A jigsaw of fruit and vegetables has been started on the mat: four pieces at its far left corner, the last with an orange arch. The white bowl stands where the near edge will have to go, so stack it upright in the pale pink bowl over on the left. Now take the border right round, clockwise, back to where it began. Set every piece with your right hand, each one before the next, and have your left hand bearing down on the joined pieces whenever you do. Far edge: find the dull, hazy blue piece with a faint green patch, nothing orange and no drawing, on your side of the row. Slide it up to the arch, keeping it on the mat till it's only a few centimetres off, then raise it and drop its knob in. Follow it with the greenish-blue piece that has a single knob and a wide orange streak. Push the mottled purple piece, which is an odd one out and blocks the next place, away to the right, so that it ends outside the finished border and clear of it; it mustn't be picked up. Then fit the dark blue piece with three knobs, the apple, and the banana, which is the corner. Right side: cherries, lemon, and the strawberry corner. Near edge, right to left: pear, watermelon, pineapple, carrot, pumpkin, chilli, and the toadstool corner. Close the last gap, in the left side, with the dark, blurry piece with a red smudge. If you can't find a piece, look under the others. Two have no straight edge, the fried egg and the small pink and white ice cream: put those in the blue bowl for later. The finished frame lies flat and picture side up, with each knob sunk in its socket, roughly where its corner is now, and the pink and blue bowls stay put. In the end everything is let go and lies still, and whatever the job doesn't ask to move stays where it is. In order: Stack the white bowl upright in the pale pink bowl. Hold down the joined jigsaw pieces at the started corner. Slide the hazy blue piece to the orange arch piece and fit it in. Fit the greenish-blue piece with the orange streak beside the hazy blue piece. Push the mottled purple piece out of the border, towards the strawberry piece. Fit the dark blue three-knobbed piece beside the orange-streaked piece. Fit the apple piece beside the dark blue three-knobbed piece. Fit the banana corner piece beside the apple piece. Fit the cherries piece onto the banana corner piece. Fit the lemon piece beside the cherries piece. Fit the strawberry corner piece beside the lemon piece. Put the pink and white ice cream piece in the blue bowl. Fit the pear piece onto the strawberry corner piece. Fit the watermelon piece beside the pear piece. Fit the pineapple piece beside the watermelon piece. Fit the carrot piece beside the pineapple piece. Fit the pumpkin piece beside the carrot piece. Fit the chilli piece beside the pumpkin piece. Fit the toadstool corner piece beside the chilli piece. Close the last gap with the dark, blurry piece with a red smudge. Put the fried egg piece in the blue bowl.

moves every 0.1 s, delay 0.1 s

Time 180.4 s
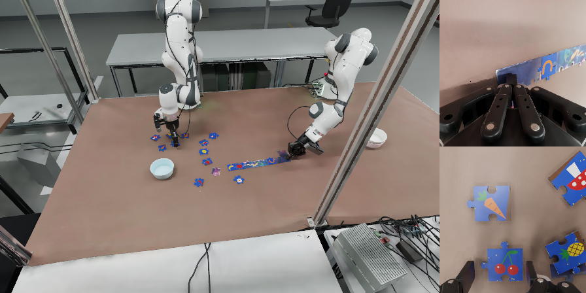C543 R435741521499600500469500595063e450580584 L593741491444582491419443488000e681625581

R502497500 L499505500
R501498500 L499505500
R501498501 L499505500
L499505500
L499505500
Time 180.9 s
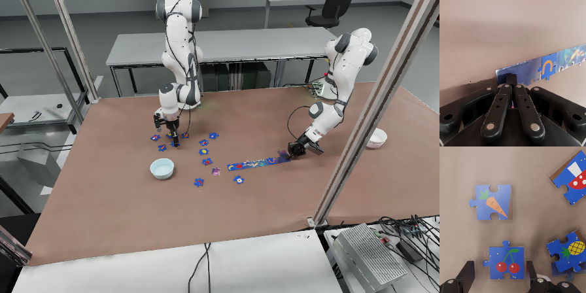C543 R435740521499600500469500595063e450580584 L593741491444582491419443488000e681625581

L499505500
L499505500
L499505500
L499505500
R500502500 L499505500
R499504500 L499505500
R499506500 L499505500
R499508500 L499505500
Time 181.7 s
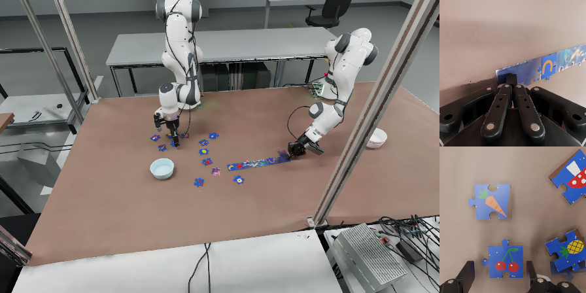C543 R435740522500600500469500595063e450580585 L593741491444582491419443488000e681625581

R499510500 L499505500
R498511499 L499505500
R497511499 L499505500
R496512498 L499505500
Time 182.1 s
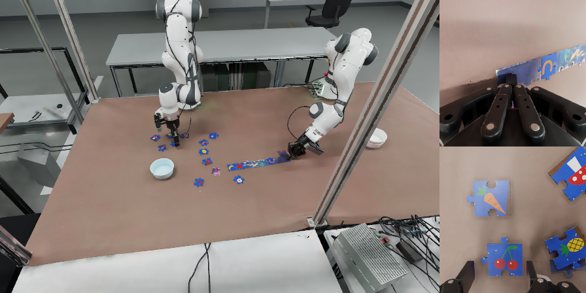C543 R436741522501600500469501595063e450580585 L593741491444582491419443488000e681625581

R495512498 L499505500
R495512498 L499505500
R495511497 L499505500
R496510497 L499505500
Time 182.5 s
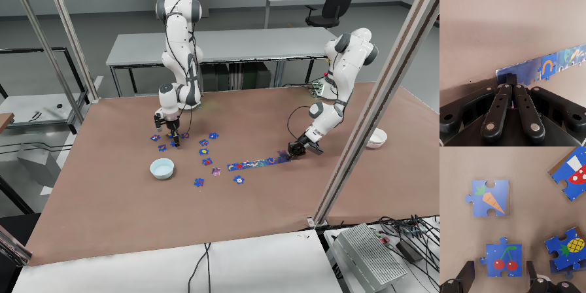C543 R436741522501600500469501595063e450580584 L593741491444582491419443488000e681625581

R496510497 L499505500
R496510497 L499505500
R496509497 L499505500
R497507496 L499505500
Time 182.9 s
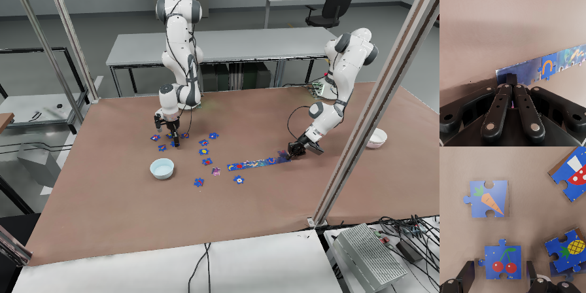C543 R435742523500600500469501595063e450581583 L593741491444582491419443488000e681625581

R499504495 L499505500
R500501495 L499505500
R500499496 L499505500
L499505500
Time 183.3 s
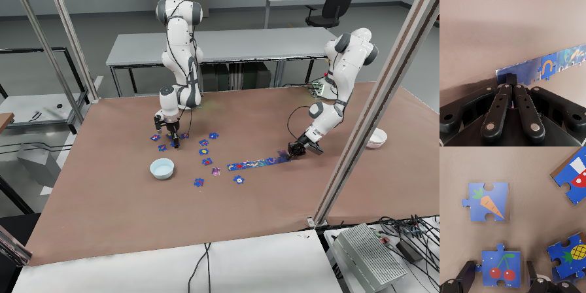C543 R435744522499600500469500595063e451582581 L593741491444582491419443488000e681625581

L499505500
L499505500
L499505500
L499505500
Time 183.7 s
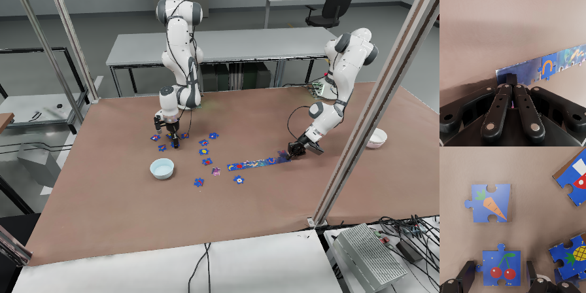C543 R435744521499600500469500595063e451582581 L593741491444582491419443488000e681625581

L499505500
L499505500
L499505500
L499505500
L499505500
L499505500
L499505500
L499505500
L499505500
R501500501 L499505500
R500500501500501499492 L499505500
R500500501500501499492 L499505500
R501500501500501499489 L499505500
R500501503 L499505500
R500501503501500500488 L499505500
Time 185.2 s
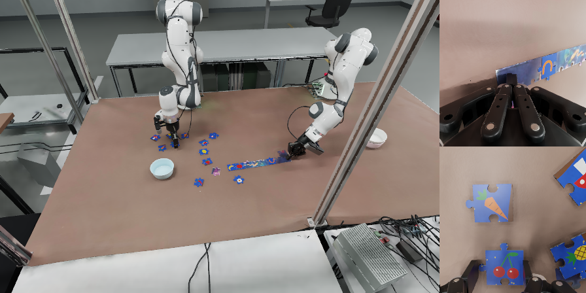C543 R435744521500600499469501595054e451582581 L593741491444582491419443488000e681625581

R500501503501500500490 L499505500
R501501503501500500490 L499505500
R501501503501500500490 L499505500
R501501503 L499505500
R501501503 L499505500
R501501503 L499505500
R501501503 L499505500
R501501503 L499505500
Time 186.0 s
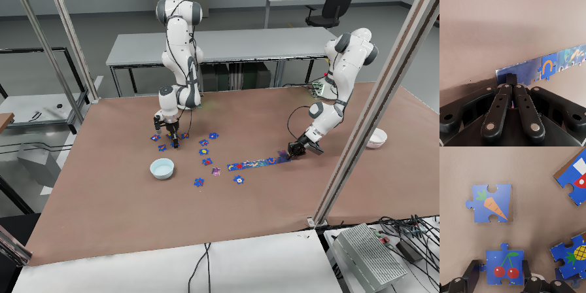C543 R435743521500600500469500595052e451582581 L593741491444582491419443488000e681625581

R501502502500500501492 L499505500
R501503500 L499505500
R501504499 L499505500
R501504499 L499505500
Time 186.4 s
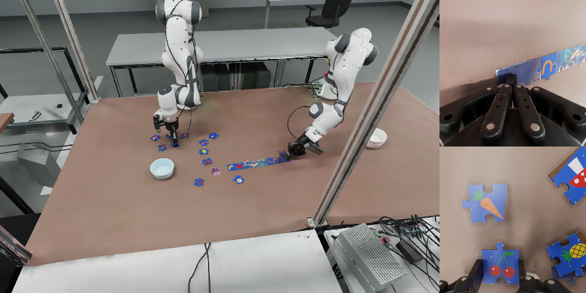C543 R435743522501600500470500596043e450581582 L593741491444582491419443488000e681625581

R501504499 L499505500
R501504499 L499505500
R501500499 L499505500
R501496499 L499505500
R501496499 L499505500
R500496500 L499505500
R499496500500501501526 L499505500
R498496500500501501526 L499505500
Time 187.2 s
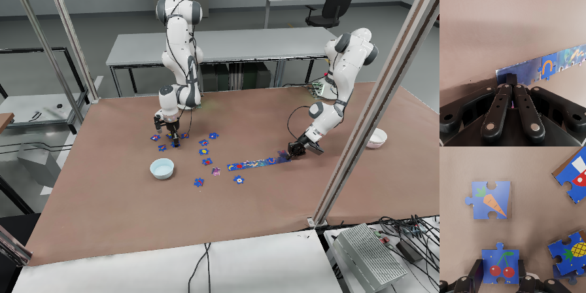C543 R435743522501600500468500595043e451581582 L593741491444582491419443488000e681625581

R497496500500502501524 L499505500
R497496499500502501511 L499505500
R498496499 L499505500
R500497500 L499505500
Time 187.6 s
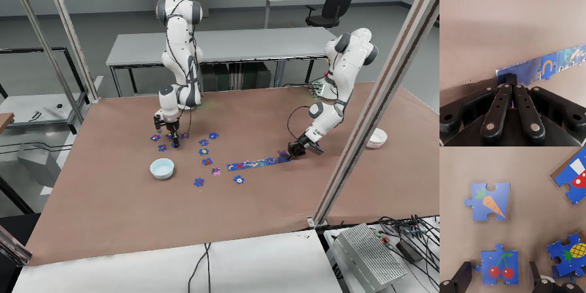C543 R435743522500600500469499595069e451581582 L593741491444582491419443488000e681625581

R501497500 L499505500
R501497500 L499505500
R501497500 L499505500
R501497500 L499505500
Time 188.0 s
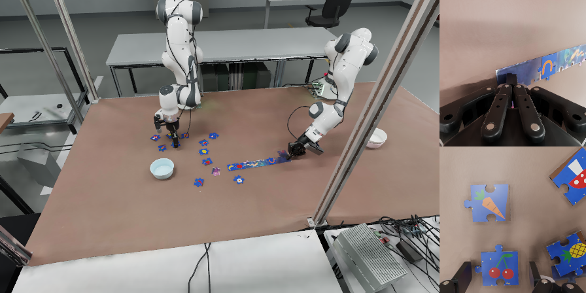C543 R435743522499600501469499595069e451581582 L593741491444582491419443488000e681625581

R501497500 L499505500
R501497500 L499505500
R501498500 L499505500
L499505500
L499505500
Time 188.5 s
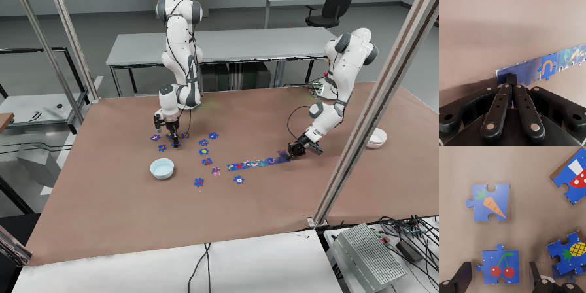C543 R435742521500600500470500595069e451581583 L593741491444582491419443488000e681625581

L499505500
L499505500
L499505500
L499505500
L499505500
R500497499500500500493 L499505500
R500494499500500500493 L499505500
R500494499500500500494 L499505500
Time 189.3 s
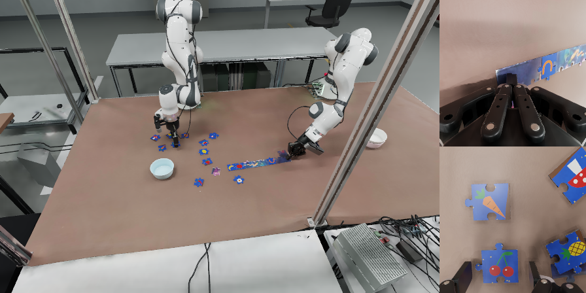C543 R435742522500600500469499595065e450581583 L593741491444582491419443488000e681625581

R501495500 L499505500
R501497500 L499505500
R502499501 L499505500
L499505500
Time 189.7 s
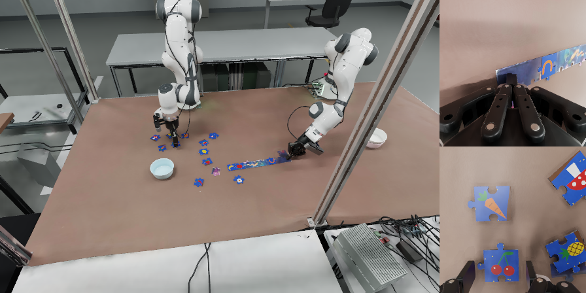C543 R435740521500600500469500595062e450580584 L593741491444582491419443488000e681625581

L499505500
L499505500
L499505500
L499505500
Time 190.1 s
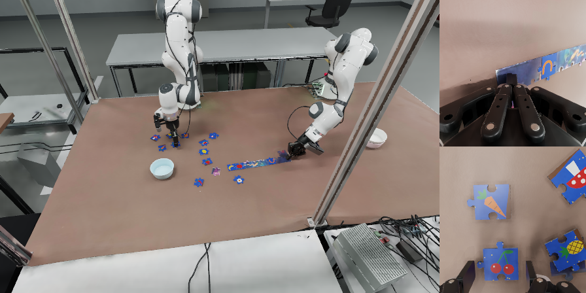C543 R435740522500600500469500595062e450580584 L593741491444582491419443488000e681625581

L499505500
L499505500
R500501499 L499505500
R501503498 L499505500
R502505496500500500506 L499505500
R502507495500500500506 L499505500
R503509495500500500507 L499505500
